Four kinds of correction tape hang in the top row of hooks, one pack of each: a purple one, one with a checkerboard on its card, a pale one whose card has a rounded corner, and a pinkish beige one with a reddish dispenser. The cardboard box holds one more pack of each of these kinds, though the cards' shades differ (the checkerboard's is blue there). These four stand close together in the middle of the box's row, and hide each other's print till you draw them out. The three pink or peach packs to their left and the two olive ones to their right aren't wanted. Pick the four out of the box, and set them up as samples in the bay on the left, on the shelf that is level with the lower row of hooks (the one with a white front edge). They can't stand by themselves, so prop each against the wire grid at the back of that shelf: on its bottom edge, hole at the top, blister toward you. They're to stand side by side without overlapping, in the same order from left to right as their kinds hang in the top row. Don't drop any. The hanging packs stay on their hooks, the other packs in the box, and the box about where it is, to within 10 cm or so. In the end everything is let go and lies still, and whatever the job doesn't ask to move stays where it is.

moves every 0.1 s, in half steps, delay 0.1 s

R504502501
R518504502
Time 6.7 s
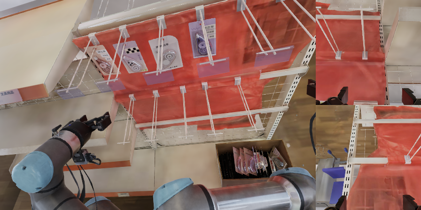C551 R592624345504553585400502504087 L410626347502555584400500502087

R537510507
R561520511498500501500
R587532517
R610546522495498503500
R629562527495498505500
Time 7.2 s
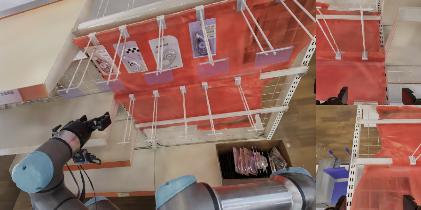C551 R598626346504553585400502504087 L410626347502555584400500502087

R645580531495498505500
R656602535495498505500
R659624538493498504500
R659646542493496504500
R652668543492496506500
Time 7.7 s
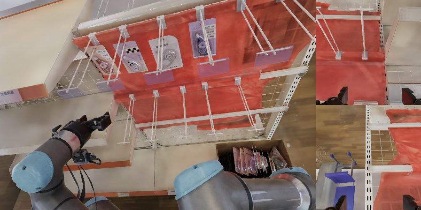C551 R620638350502555583400500503087 L410626347502555584400500502087

R642688544492496506500
R626706542492496506500
R608720540490496506500
R586730537490498506500
R562734531490498506500
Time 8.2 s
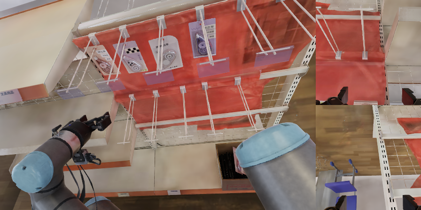C551 R643669358499559581400497501087 L410626347502555584400500502087

R541734526491498504500
R520730521491496504500
R499722514493496504500
R483710510493496504500
R470694505493498504500
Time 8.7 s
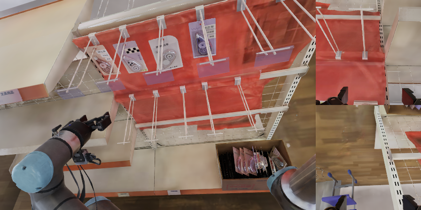C551 R648703361496563578400495499087 L410626347502555584400500502087

R461674501493498504500
R455654498493498504500
R454632495495498503500
R456610494
R463586493496498501500
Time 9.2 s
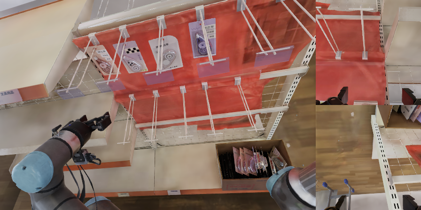C551 R643725361494565576400493498087 L410626347502555584400500502087

R470560495
R481538495
R488522497
R492512498
R496506499
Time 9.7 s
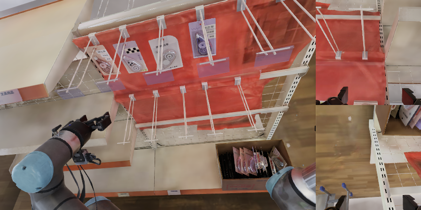C551 R639734361494566575400493498087 L410626347502555584400500502087

R496504499
hold
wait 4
R497508505
R484528517495500503500
R465562533489500504500
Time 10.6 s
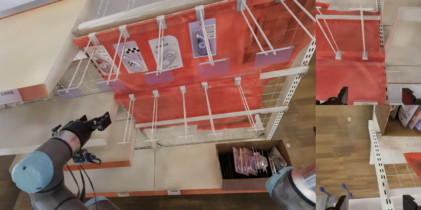C551 R638735361493566575400492498087 L410626347502555584400500502087

R440600553482500506500
R409640569476500505500
R376676579472502504500
R343704580471504501500
R370664561478504499500
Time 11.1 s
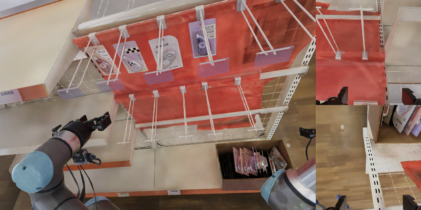C551 R628751369491573568401490499087 L410626347502555584400500502087

R348674550480506497500
R329680535485510494500
R361642522489508495500
R340652507491510494500
R330652488495512495500
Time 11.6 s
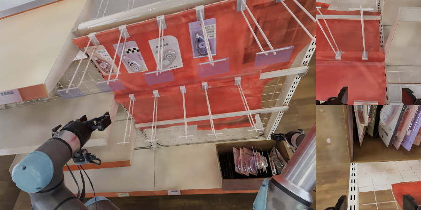C551 R605778376495580560400491503087 L410626347502555584400500502087

R322652472498514493500
R325644456501514494500
R348620449503514495500
R386588454505510497500
R426556466502508499500
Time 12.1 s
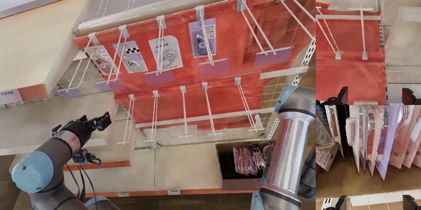C551 R580799372501581559401494510087 L410626347502555584400500502087

R458532480
R478516489
R491508496
R496504499
hold
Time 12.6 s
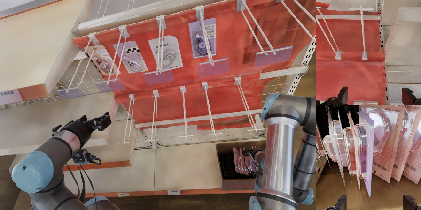C551 R573805369503580560401494512087 L410626347502555584400500502087

hold
hold
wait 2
R500506502501500496460 L500500500500510516482
R499512506501502494460 L500500500500522533482
R498518508502504490460 L500500500500532549482
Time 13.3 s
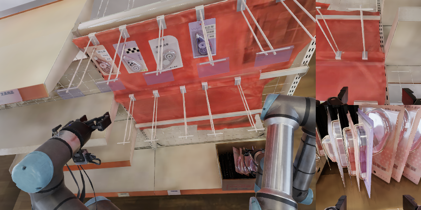C551 R572805369503580560401495513087 L410626347502555584400498503087

R498522510503506488490 L500500500502540560490
R497524512503506488460 L500500500501544566495
R497524512503506488460 L500500500502544568500
R501524513502506490474 L500498500502546568500
R503524513502504492479 L500498500502546568500
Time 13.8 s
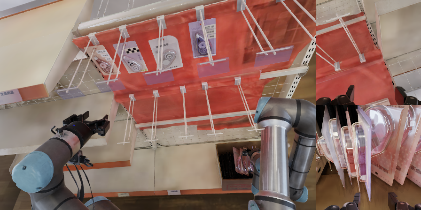C551 R572808370509579561401500515046 L410626347502555584408469522069

R505524514501504494481 L502500500502546568500
R507526512501502496491 L502500500502546568500
R507526512 L500500500502546570500
R507526512499502498500 L500500500502546570500
R507526512 L500500500502544570500
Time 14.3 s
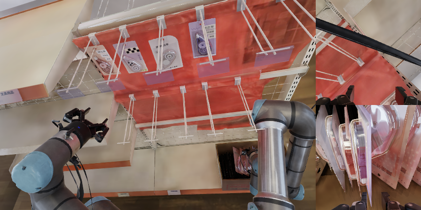C551 R573812373513578561401503517026 L410626347502555584432439541070

R507526512 L500500500500544568500
R506520510 L500500500501534554500
R505514505500502498474 L500500500501534554500
R505508503500502500474 L500498500501536554500
R504504501500502500474 L500498498502540560500
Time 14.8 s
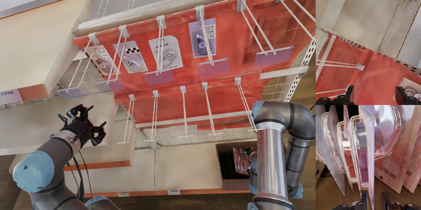C551 R574815374514578561402504518026 L410627347501555584465422552070

R504502499 L500498498501542564500
R504500499500500500480 L500500498501544566500
R502500499500500500494 L500500500502546568500
R502494499 L500498500501544566500
R500490498500500502500 L500498500502542562500
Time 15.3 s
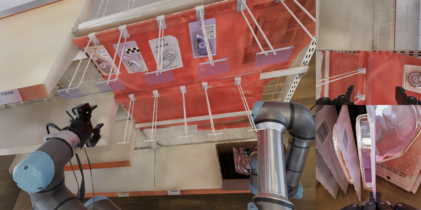C551 R575815374514578561402504518002 L410626347502555584504416555070

R500488498 L500500500501534554500
R500484498501500504498 L500500500501532548500
R500482500 L500500500502528544500
R500484500501500504498 L500500500501526539500
R500484500 L500500500502524535500
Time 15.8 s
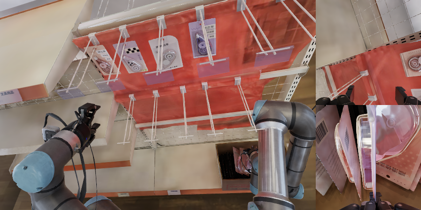C551 R575814374513578561402503518002 L410626347502555584537422550070

R500486500501500504498 L500500500500516525500
R500486500 L500500500500512516500
R500486500 L500500498500506508500
R500488500501500504498
R500488500
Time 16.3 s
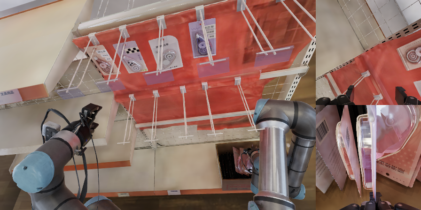C551 R575812374512578561402501518002 L410626347502555584551427547070

R500490500
R500490500
R500488500501500504498
R500488500
R500488502
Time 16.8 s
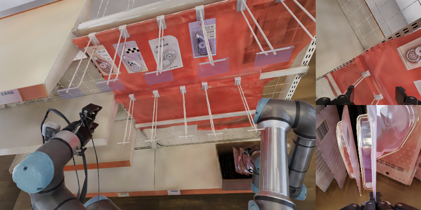C551 R574811373511578561402499518002 L410626347502555584551428546070

R500488502
R500488502
R500490500
R500494500
R500496500
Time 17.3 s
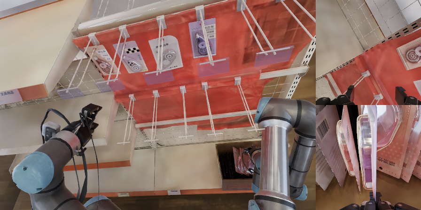C551 R574810373510578561402498518002 L410626347502555584551427546070

R500496500
hold
hold
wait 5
R511472498503500513498
R522444495505500524498
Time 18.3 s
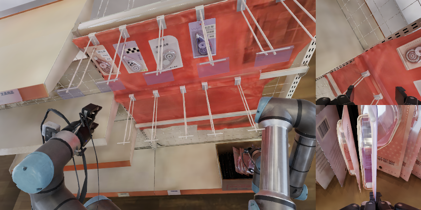C551 R574809373509578561402498518002 L410626347502555584551427546070

R542410489507500532498
R557386485507500539498
R572372476498506541498
R582364466490512541498
R584372458477520538498
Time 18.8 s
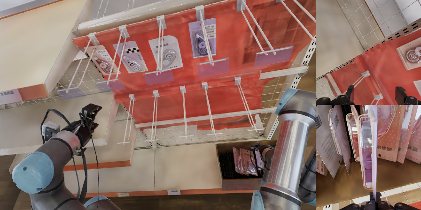C551 R581796372497578563404482519002 L410626347502555584551427546070

R579380453467526535498
R572388447459530533498
R565392444456534531498
R557392435454536530498
R547388431454538530498
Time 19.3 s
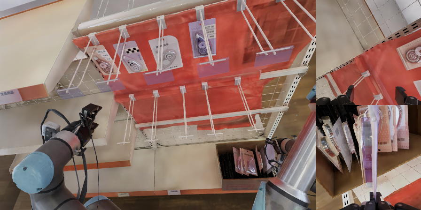C551 R593778366490586550412469535002 L410626347502555584551427546070

R535382424454540528498
R525378420455542526498
R511372412455544524498
R502368408455546524498
R486364402458548523498
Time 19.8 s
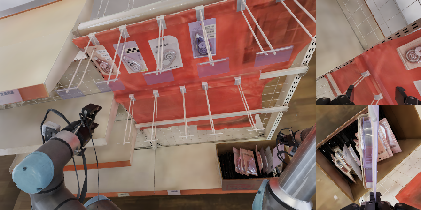C551 R599760355485594531427468560002 L410626347502555584551427546070

R475360397458550521498
R462356394461552517498
R466390418470540513498
R458390416471540511498
R451388414471542509498
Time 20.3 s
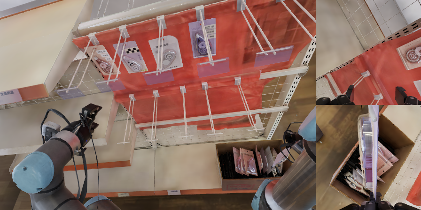C551 R595740341481597516448476582002 L410626347502555584551427546070

R440378407469546509498
R429368401469550509498
R421364399470554507498
R436396423476542505498
R432396424476542505498
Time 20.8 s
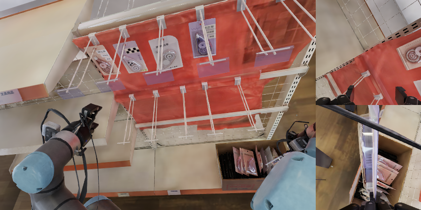C551 R585719326479598505473489596002 L410626347502555584551427546070

R426394423476544505498
R416384420474550504498
R405376416472554504498
R399374414473558502498
R397374416471560501498
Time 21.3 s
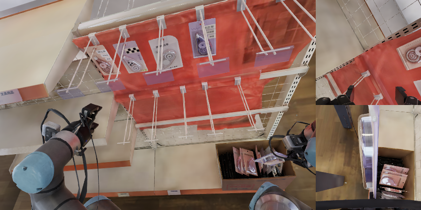C551 R575705316477597499495500600002 L410626347502555584551427546070

R395378421471560501498
R396380426471560501498
R397386432473560502498
R399390439473560502498
R402396448473562502498
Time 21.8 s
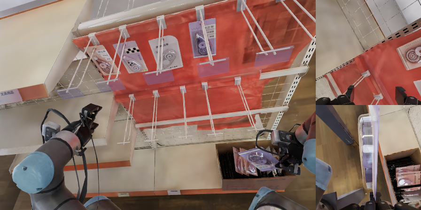C551 R558685304474596492529516594002 L410626347502555584551427546070

R404400452472562504498
R409406460472562504498
R413410467472562504498
R418416474474562506498
R422420481474562506498
